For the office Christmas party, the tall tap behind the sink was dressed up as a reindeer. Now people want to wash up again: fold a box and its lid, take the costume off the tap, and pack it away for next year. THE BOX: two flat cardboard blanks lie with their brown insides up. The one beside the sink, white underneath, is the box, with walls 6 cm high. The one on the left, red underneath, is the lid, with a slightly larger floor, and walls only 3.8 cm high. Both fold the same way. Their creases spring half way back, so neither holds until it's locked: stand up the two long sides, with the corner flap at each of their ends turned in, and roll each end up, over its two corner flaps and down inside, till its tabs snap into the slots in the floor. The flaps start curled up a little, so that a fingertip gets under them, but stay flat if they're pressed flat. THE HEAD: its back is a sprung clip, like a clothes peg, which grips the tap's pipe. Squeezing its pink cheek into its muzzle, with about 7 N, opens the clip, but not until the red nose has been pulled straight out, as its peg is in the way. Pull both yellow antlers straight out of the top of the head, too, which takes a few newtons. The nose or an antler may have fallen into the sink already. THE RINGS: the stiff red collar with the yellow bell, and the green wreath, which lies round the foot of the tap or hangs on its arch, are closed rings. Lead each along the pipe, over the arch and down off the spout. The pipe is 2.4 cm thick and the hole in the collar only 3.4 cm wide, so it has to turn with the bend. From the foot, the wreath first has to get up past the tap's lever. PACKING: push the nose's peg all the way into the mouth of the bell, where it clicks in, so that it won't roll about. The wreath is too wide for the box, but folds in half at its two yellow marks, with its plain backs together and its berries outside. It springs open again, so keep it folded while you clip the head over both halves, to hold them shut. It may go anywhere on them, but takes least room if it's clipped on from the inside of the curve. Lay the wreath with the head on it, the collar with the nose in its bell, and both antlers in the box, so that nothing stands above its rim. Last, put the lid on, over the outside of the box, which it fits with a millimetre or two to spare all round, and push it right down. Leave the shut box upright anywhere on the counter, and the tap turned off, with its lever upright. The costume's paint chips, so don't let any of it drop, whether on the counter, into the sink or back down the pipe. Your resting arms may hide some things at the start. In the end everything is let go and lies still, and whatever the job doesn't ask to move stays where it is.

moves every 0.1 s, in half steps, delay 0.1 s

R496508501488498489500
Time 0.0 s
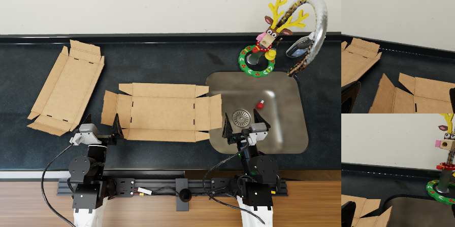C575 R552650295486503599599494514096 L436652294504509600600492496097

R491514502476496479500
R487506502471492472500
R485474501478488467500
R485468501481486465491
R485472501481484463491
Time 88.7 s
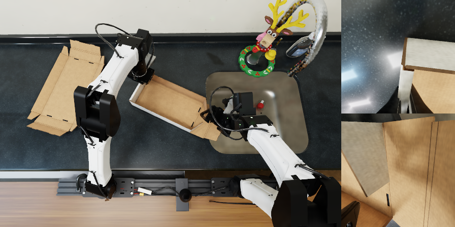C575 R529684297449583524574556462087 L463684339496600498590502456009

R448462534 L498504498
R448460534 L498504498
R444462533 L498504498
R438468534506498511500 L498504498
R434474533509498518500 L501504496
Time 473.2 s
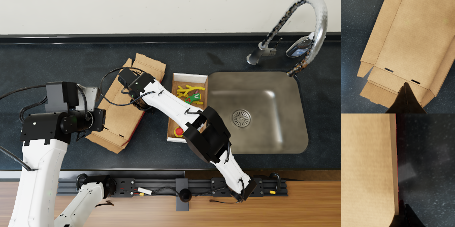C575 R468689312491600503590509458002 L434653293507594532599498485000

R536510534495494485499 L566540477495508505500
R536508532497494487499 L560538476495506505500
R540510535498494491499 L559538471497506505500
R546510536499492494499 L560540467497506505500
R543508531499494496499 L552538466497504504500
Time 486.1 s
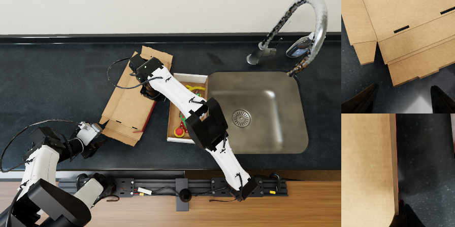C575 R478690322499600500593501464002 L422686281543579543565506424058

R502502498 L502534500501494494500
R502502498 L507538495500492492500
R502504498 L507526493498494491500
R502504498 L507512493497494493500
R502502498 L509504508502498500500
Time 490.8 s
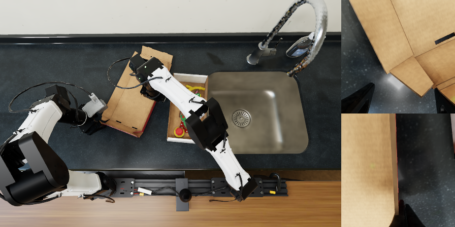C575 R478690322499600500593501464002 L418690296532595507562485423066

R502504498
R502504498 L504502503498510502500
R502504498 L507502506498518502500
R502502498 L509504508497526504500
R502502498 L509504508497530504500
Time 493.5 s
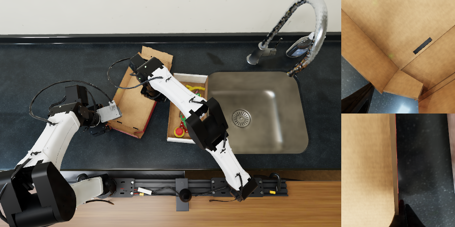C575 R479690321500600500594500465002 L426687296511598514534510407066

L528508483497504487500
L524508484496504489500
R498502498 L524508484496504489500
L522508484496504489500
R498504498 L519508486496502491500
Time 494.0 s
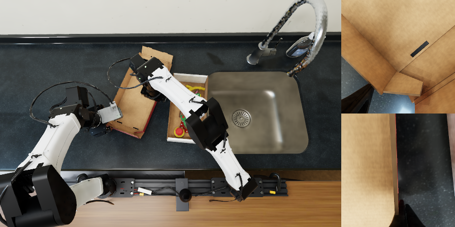C575 R479690321500600500594500465002 L427687296513598515534510406066

R498504500 L515508487495502493500
R498502498 L515508487495502493500
L515508487495502493500
L515508487495502493500
R498502500 L515508487495502493500
R498502500 L515508487495502493500
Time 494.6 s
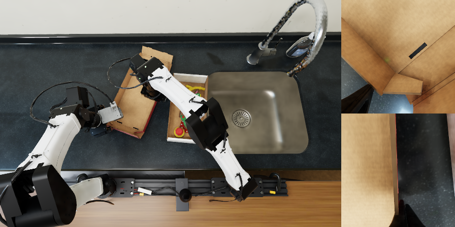C575 R479690321500600500594500465002 L428687295514598515533509406066

R498502500 L510506490497502495500
R496502499 L502504492
R498504500 L497502495
R498504500 L495502497
R498504500 L495502497
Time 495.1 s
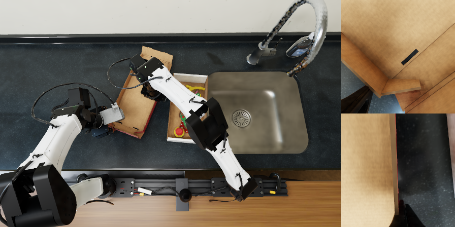C575 R479690321500600500594500465002 L430687294517597514533508406066

R498502498 L495502497
R498502498 L495502497
R496502497 L495502497
R498504500 L495502497
R498502500 L495502497
R498502498 L495502497
R496502499 L495502497
R498504498 L494500499
R498504500 L494500499
R498504498 L498500498490490500500
R498504498 L500498498482478496500
R498504498 L502498500476470495500
R498502498 L502494513480464496500
R496502497 L504490519482462496494
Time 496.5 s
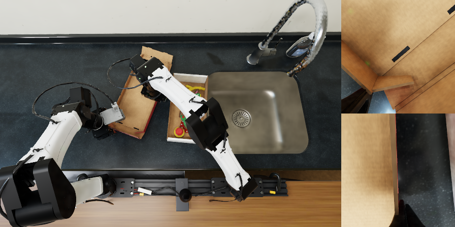C575 R479690321501600500594499466002 L431688291519598504540496408066

R496504497 L504488519480462496494
R496502497 L506488522481458494495
R496504499 L507488526481456492500
R494504499 L508486528484454490500
R494502499 L512484531486452489500
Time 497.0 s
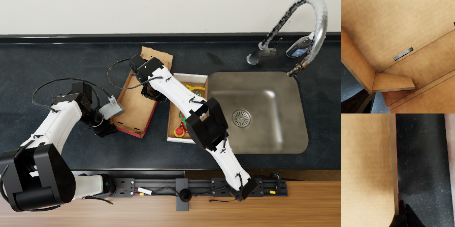C575 R480690321501600500594499466002 L432687291523597492559480422060

R494504499 L509480535478466487500
R494504499 L506478538469482483500
R494502499499506504499 L501478543465494483500
R494502499499506504499 L501480547469498481500
R494502499499506504499 L500486549489498485500
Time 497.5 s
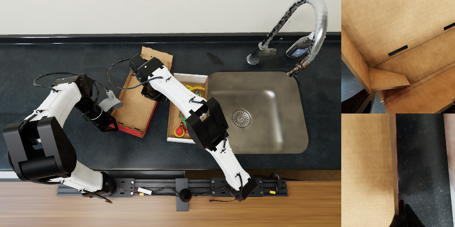C575 R480690321501600500594498467002 L433684290532587463566452442060

R492502498499506504499 L501492547506498489500
R494504499499506504499 L502494547516486493500
R492504498499506504499 L504494548516476493500
R492504498499506504499 L505492546516466493500
R492504498499504504499 L505492544513460495500
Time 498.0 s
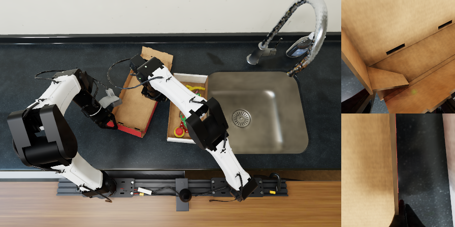C575 R480690321502600500594498466002 L433684291536585460567447447060

R492504498 L506492542515454497500
R492502498499504504499 L504490540515450499500
R492502498 L503488537514446501500
R492502498499504504499 L503486537512446500500
R492504498499504504499 L501486537510444500500
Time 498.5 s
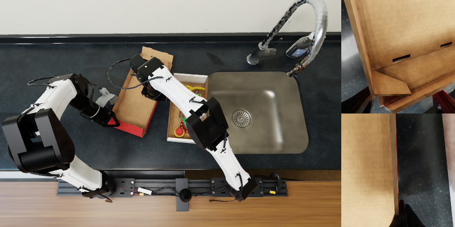C575 R480690321502600500594498466002 L434685293544585472577448464060

R492504498499504504499 L501486535510444500500
R492504498 L499488533509444504494
R492502498499504504499 L496490530507444507494
R492502498499504504499 L494492527504444511494
R492502498499504504499 L493492525502444513500
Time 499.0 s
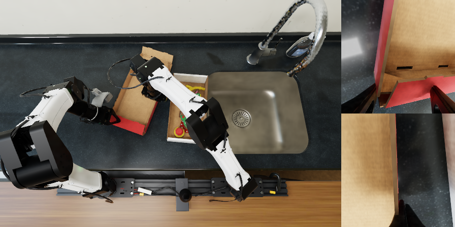C575 R480690321502600500594498466002 L435685295547588490587452486056

R492502498499504504499 L491494523502444513495
R492502498499504504499 L492494521501446515500
R492504498499504504499 L490496518498446518494
R492502498499504504499 L489498516496446522495
R492502498499504504499 L489500516493446523492
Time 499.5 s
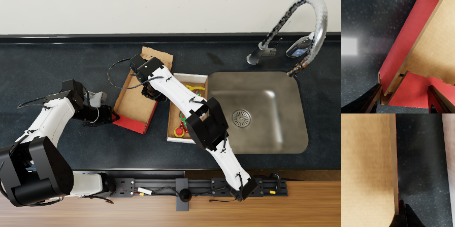C575 R480690321502600500594498466002 L434685298540592505590460515049

R492504498499504504499 L487500514491446525494
R490502498499504504499 L487502514491446525492
R492502498499506504499 L487500514493446523494
R490502498499506504499 L489498512498458518500
R490502498499506504499 L490498510500472512500
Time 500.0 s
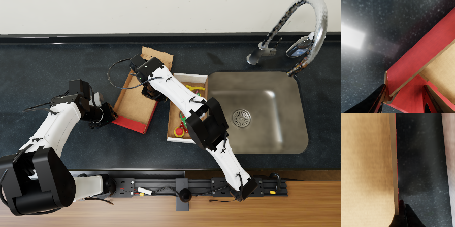C575 R480690321502600500594498466002 L434686298526596508587473541040

R490502498499506504499 L490496510502482509500
R490502498499506504499 L489496512503488507500
R490502498499506504499 L491496513503492507500
R492504498499506504499 L491496513505494507500
R490502498499506504499 L489496512505494507500
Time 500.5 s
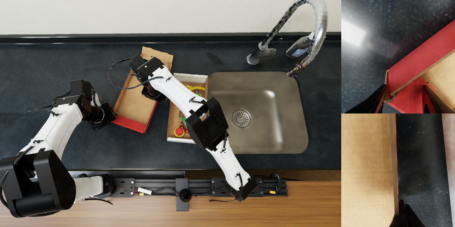C575 R480690321502600500594498466002 L434686298525597508585474547039

R490502498499506504499 L489496512505494507500
R490502498499506504499 L491496513505496507500
R490502498499506504499 L489496512505496507500
R492504498499506504499 L489496512505496507500
R490502498499506504499 L489496512505496507500
R490502498499506504499 L489496512505496507500
R490502498499506504499 L494498511500482510500
R490502498499506504499 L496500507497470516500
R490502498499506504499 L499500506492460517495
R490502498499506504499 L500500502490454516495
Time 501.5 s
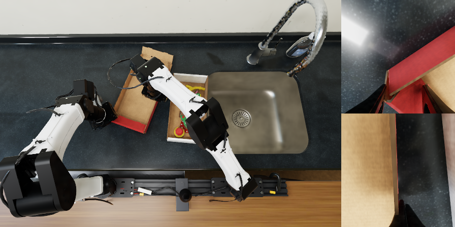C575 R480690321502600500594498466002 L434686298519598508582479553038

R490502498499506504499 L504500503490452516494
R490504498499506504499 L505500503491450514500
R490502498499506504499 L507500504489450514495
R490502498499506504499 L508502502489450512500
R490502498499506504499 L507504504490448510492
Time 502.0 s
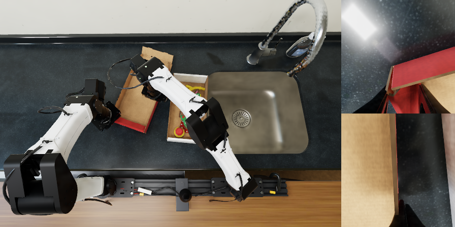C575 R480690321502600500594498466002 L435687297507600505567492574031

R490502498499506504499 L501504504492446509493
R490502498499506504499 L497504504494444509490
R490502498499506504499 L496504501494444509493
R490504498499506504499 L493504503494458507500
R490502498499506504499 L491502504497474505500
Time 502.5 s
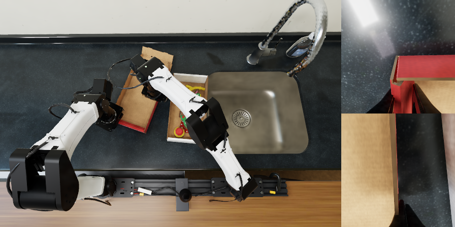C575 R480690321502600500594498466002 L438688297504600502539497592019

R490502498499506504499 L489502504497486505500
R490502498499506504499 L489500504497492505500
R490502498499506504499 L489500504497494505500
R490502498499506504499 L489500506499496506500
R490502498499506504499 L489500506499496506500
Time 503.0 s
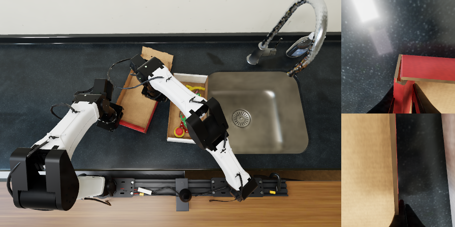C575 R480690321502600500594498466002 L438689296504600502535497594019

R490502498499506504499 L489500506497496505500
R490502498499506504499 L489500506497496505500
R490502498499506504499 L489500506499496506500
R490502498499506504499 L489500506499498506500
R490502498499506504499 L489500506499498506500
R490502498499506504499 L489500506499498506500
R490502498499506504499 L489500504499498506491
R490502498499506504499 L487500502499498506491
R490504498499506504499 L488500500499498506486
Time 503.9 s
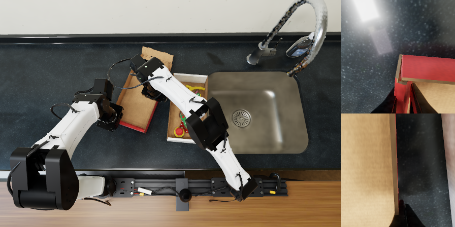C575 R480690321502600500594498466002 L438689296504600501534498594013

R490502498499506504499 L488500500499498506489
R490502498499506504499 L487500502501500506493
R490502498499506504499 L487500502501500504492
R490502498499506504499 L487500502501500504492
R490504498499506504499 L487500502
R490502498499506504499 L489500502
R490504498499506504499 L489500502
R490502498499506504499 L489500502
R490502498499506504499 L489500502
R490502498499506504499 L489500502
R490502498499506504499 L489500502
R490502498499506504499 L489500502
R490502498499506504499 L489500502
R490502498499506504499 L489500502
R490502498499506504499 L491500502
R490502498499506504499 L491500502
R490502498499506504499 L491500502
R490502498499506504499 L491500502
R490502498499506504499 L491500502
R490502498499506504499 L492500500
R490502498499506504499 L492500500
R490502498499506504499 L492500500
R490502498499506504499 L492500500
R490502498499506504499 L492500500
R492502498499504504514 L494500501
R496502499500502502510 L496500499
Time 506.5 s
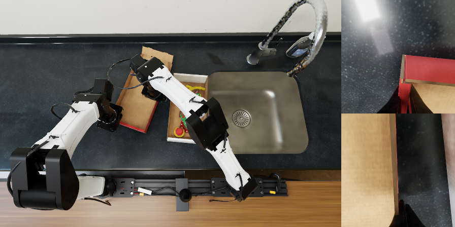C575 R480690321502600500594498466004 L438689296504600500534498594009

R496498499500502502517 L498500500500500500492
R489484504503500507509 L500500500
R487448505504500509505
R483418503502500511500
R478418510505500513500
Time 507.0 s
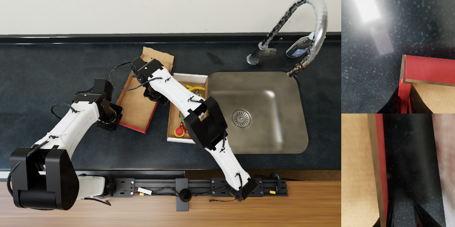C575 R483692320508600497594492467022 L438689296504600500536498593009

R474404515509500516500 L500500500500492500492
R476394507509500516500 L502500500500492500492
R485386493510500518500 L502500500500492500492
R495392476510500518500 L502500500500490498492
R495404474509500518500 L502500500500490498492
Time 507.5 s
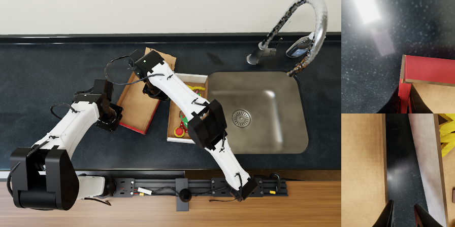C575 R485682318510599495594489467022 L438689296503600500538499593009

R485404485512500521500 L471500502498500500492
R479416492512500521500 L442500504498510500492
R479432492509500518500 L435500507500516498492
R479438494509502518500 L436498513500526498492
R478438496509502518500 L433498517501532496492
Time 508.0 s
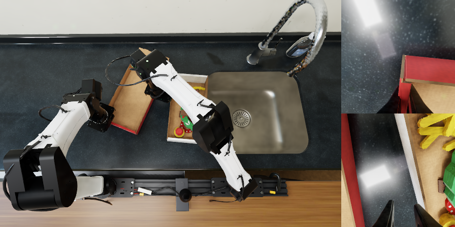C575 R487677316510599496594489467022 L427689296502600500540499592009

R478436498510502518500 L439498520501532496492
R469430494516492524500 L436496524501536496492
R462424488521482529500 L433496529503540496492
R456418487523478529500 L439496528503536495492
R450412473525468530500 L438496532503540495492
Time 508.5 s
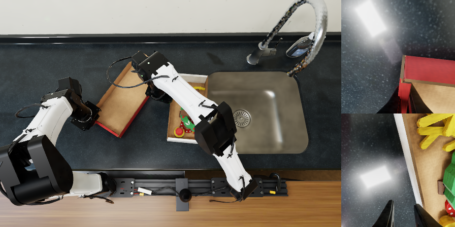C575 R487677315508600498595492469022 L413689297501600498555501584009

R446416464525464530500 L433496537503542495492
R451420461521466527500 L444494535503538495492
R452416447519462524495 L441494539506544493492
R448416434518456522495 L438494542506548493492
R454420446516464522500 L455494540506538493492
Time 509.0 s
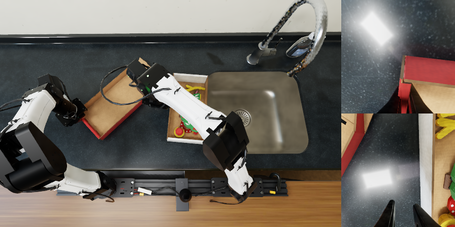C575 R483673309502600508599499487019 L398689301501600497572502569009

R453420439514464521500 L463494541506538493492
R459424430510464518500 L467494542506540493492
R460424426510464518500 L466494546507536493492
R459422420509464518495 L471496543507536493492
R466422415505464515495 L477494544507536493492
